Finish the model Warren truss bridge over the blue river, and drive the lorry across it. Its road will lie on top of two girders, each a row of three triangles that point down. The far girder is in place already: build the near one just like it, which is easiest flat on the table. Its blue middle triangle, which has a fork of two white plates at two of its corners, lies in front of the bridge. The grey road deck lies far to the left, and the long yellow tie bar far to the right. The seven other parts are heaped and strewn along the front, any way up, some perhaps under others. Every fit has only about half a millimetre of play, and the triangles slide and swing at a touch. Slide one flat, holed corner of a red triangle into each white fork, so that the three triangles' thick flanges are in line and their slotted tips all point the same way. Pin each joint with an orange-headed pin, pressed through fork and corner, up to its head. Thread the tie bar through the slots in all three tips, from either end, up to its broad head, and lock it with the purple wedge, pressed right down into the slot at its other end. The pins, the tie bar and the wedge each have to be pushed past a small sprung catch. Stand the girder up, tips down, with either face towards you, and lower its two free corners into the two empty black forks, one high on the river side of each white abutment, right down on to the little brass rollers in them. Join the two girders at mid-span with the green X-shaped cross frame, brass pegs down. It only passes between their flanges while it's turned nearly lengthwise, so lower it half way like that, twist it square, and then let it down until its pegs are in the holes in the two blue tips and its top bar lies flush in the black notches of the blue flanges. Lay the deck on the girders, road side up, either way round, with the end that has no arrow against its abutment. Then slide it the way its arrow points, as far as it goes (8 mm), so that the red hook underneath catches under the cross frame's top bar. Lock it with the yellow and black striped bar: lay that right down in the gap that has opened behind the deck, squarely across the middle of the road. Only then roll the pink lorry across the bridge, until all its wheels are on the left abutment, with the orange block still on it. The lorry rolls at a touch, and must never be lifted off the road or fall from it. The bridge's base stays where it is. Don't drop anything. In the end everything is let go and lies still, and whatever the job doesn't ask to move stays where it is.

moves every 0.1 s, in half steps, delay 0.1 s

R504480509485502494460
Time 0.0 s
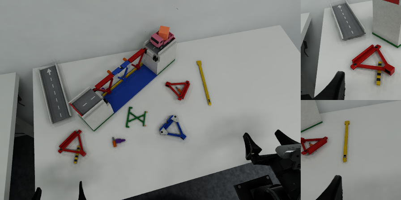C565 R583647293484534593598513512100 L437650258481536591598516514100

R508460518472504489460
R507444537464508487460
R508442549460510486464
R493456562460506488477
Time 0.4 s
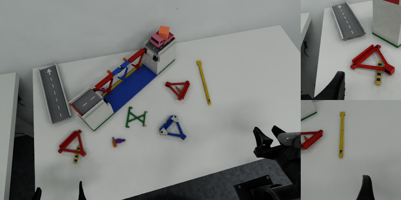C565 R584640298489552585599509508037 L437650258481536591598516514100

R477466568461504492492
R476478554470502495500
R470488554474502496500
R460498560472502495500
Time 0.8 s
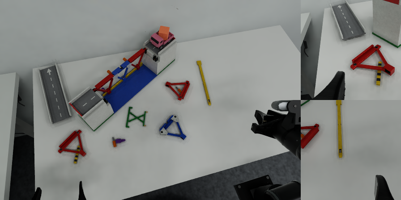C565 R581636306492566574600507504030 L437650258481536591598516514100

R456500563472504497500
R453508565476506498500
R452516562476510498500
R447522563476510496500
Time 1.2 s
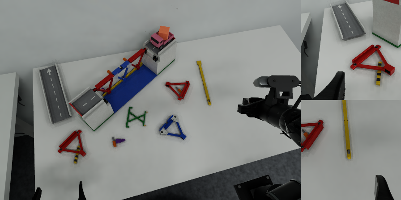C565 R573637317494578563600507501030 L437650258481536591598516514100

R464516545484508498500
R463520540486510497500
R456528543486514497500
R447536549483516496500
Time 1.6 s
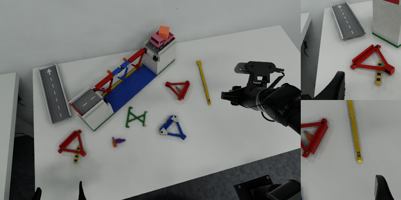C565 R566641325498584553600506495030 L437650258481536591598516514100

R464526537488512497500
R463530532491514496500
R457540533489516495500
R447548538489520495500
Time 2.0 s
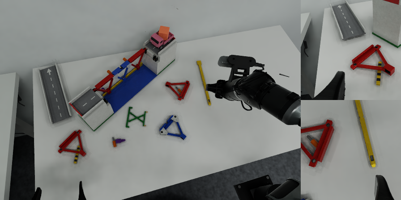C565 R558647331503588547599504487030 L437650258481536591598516514100

R464534528493514496500
R466538522493516496500
R461546523493520494500
R455554524493522494500
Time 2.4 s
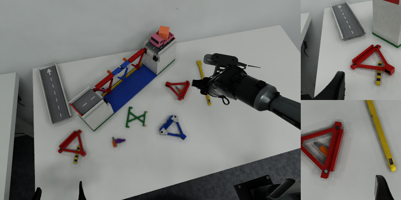C565 R549656336508591541597502476030 L437650258481536591598516514100

R467542519495518495500
R474534514497514495500
R478530513499514496500
R479530511499512494500
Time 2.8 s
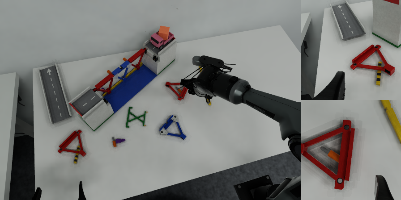C565 R544663338513592537595500467030 L437650258481536591598516514100

R482526508499512494500
R486520507499508496500
R490516508499508496500
R492512506499506496500
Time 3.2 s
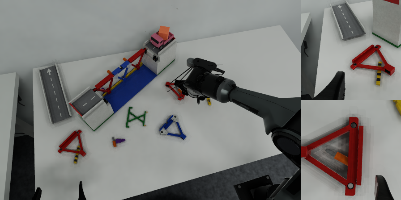C565 R541667339516592535593498462030 L437650258481536591598516514100

R492512506499506496500
R493512504499506496500
R491514504501506496500
R495508503
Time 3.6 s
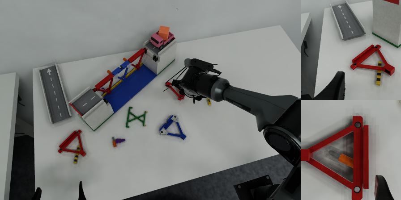C565 R539669340518592534591497459030 L437650258481536591598516514100

R499504504
R501500504
R501498504
R501498502
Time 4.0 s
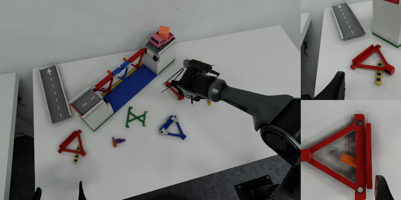C565 R539670340518592534591497458030 L437650258481536591598516514100

R501498502
hold
hold
hold
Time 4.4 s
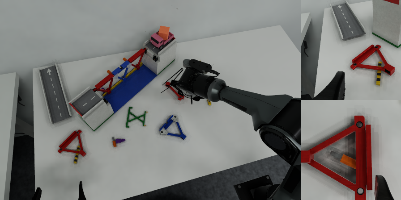C565 R539670340519592534591496458030 L437650258481536591598516514100

hold
hold
R497508520
R495512538499500498500
R496514540
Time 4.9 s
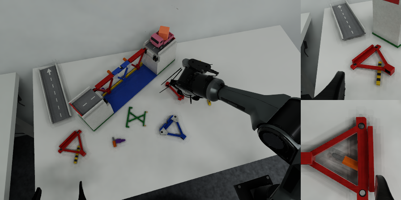C565 R537671342520592534591496458030 L437650258481536591598516514100

R501514537
R503514530
R502514525
R502512519500498500500
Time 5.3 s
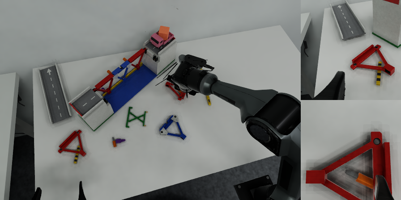C565 R536673347521592534591495459030 L437650258481536591598516514100

R502510515
R503512511
R502514509
R502516509
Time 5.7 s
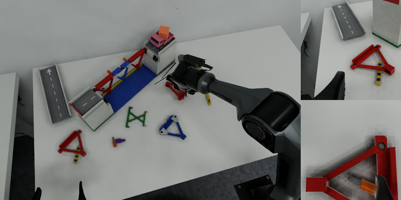C565 R536675349522592534591494459030 L437650258481536591598516514100

R502512509
R502508509
R502504507
R502502507
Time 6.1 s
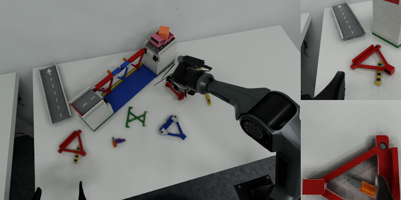C565 R537677349522592533591493459030 L437650258481536591598516514100

R502502507
R503502505
R504502501
hold
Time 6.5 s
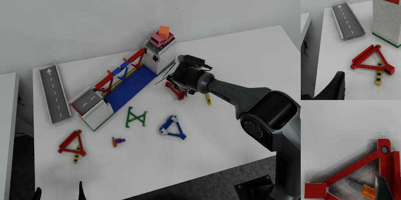C565 R537677350521592534591495459030 L437650258481536591598516514100

hold
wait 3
R500502502
R497506503
R498512501
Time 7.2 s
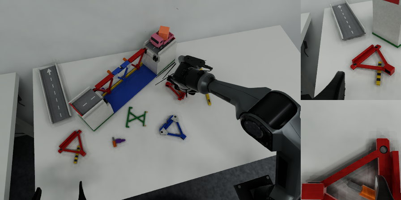C565 R537678349521592534591494459030 L437650258481536591598516514100

R498518501
R500518500
R500518500
R500518498
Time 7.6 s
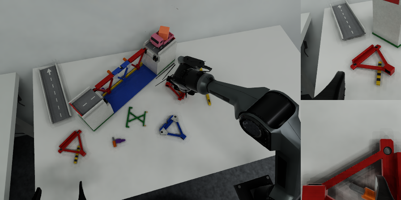C565 R537679350520592535591495460030 L437650258481536591598516514100

R500514500
R500512498
R500508498
R500506498
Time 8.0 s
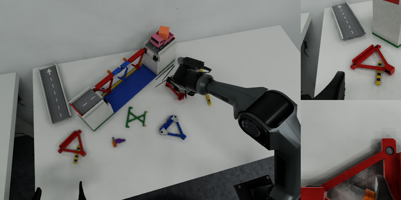C565 R537680350520592535591495460030 L437650258481536591598516514100

R500506498
R500506498
R500506500
R500504500
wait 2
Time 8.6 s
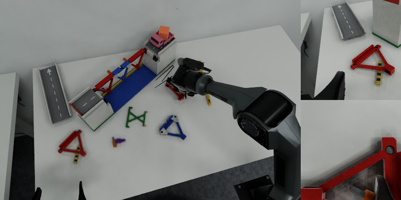C565 R537681350521592534591494459030 L437650258481536591598516514100

hold
R500500500500500500495
R500500500500500500495
R500500500500500500495
R500498500500500500495
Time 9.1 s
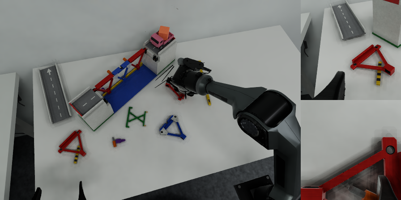C565 R537681350521592534591494459024 L437650258481536591598516514100

R500500500500500500495
R500500500500500500495
R500500500500500500495
R500500500500500500495
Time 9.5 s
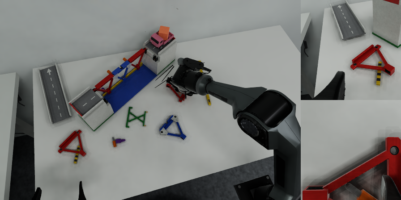C565 R537681350521592534591494459019 L437650258481536591598516514100

R500500500500500500495
R500500500500500500495
R500500500500500500509
hold
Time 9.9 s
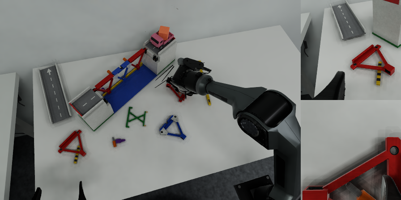C565 R537681350521592534591494459018 L437650258481536591598516514100

R497470497500496500500
R493440494500494500500
R483434484501478502500
R478438474501466502500
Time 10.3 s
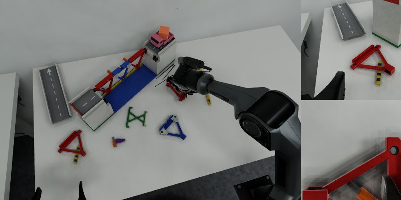C565 R537676350519592535592495462018 L437650258481536591598516514100

R473458467501456502500
R468476461499450504500
R464484462501448504500
R464484462503448505500
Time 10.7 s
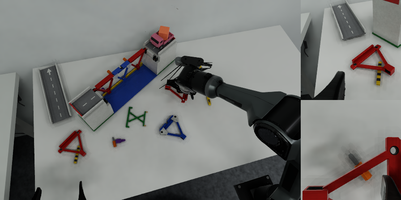C565 R535672345512592538598495482018 L437650258481536591598516514100

R464484462502450507500
R462484464502450507500
R462486464502450507500
R462486464502448507500
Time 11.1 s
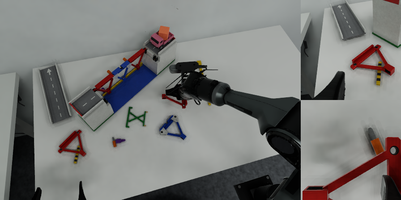C565 R531671339499592539600497509018 L437650258481536591598516514100

R462486462502448507500
R462486462504448507500
R462486462504448507500
R463486464504450507500
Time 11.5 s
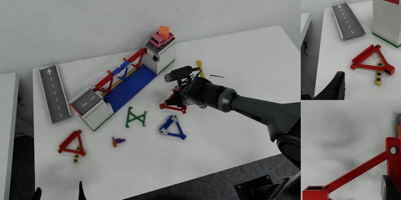C565 R527670333487592537593499536018 L437650258481536591598516514100

R463486464504450507500
R463486464504450507500
R462486462504448507500
R462486462504450507500
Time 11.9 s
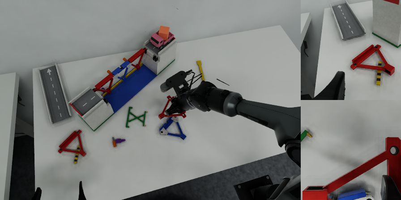C565 R522670327474592531578501563018 L437650258481536591598516514100

R462488462504450507500
R464488462504450507500
R464488462504450507500
R466488463504450507500
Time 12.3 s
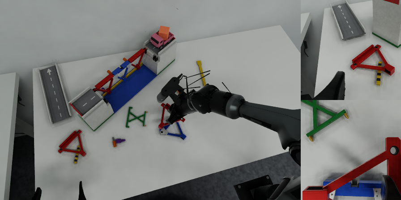C565 R518670322466591523561503580018 L437650258481536591598516514100

R466490461504450507500
R467492459502450507500
R470494455501450506500
R470496454501450504500
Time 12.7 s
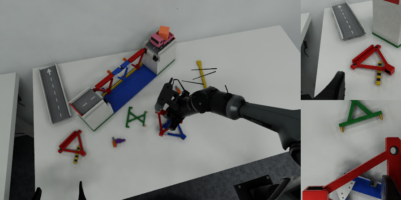C565 R514669317458589515537502593018 L437650258481536591598516514100

R470498454499448504500
R468500453499448504500
R468498455499448506500
R465496456501450506500
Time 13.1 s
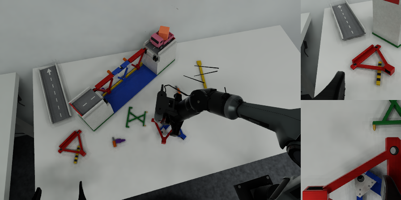C565 R510670311454589503510502599018 L437650258481536591598516514100

R466496455501450506500
R466498455501450506500
R466498455499450506500
R466498455499448506500
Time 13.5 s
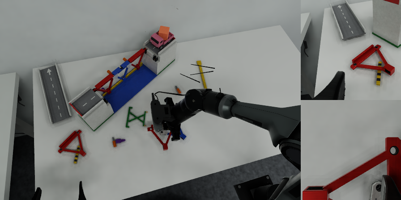C565 R507671305453588491484501599018 L437650258481536591598516514100

R468500453499448506500
R468500453499448506500
R470502454499450506500
R470502454499450506500
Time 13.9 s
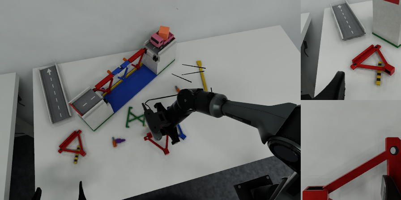C565 R503672299456587479457500590018 L437650258481536591598516514100

R471504452499448506500
R471506452499448504500
R474514454497454503500
R479520460497462503500
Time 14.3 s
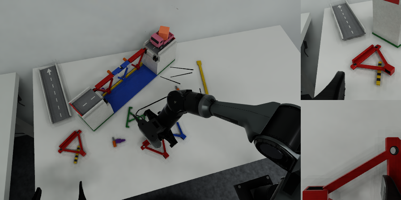C565 R499675293461587468435499576018 L437650258481536591598516514100

R485514469497474503500
R489514479497484503500
R490512483497490503500
R491512485497492503500
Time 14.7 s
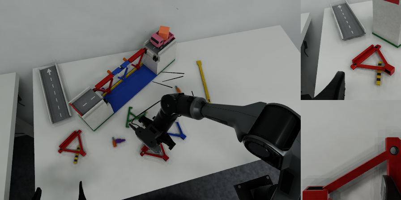C565 R498679290466587463426499567018 L437650258481536591598516514100

R489510487497496503500
R488508489
R490510489
R490514489
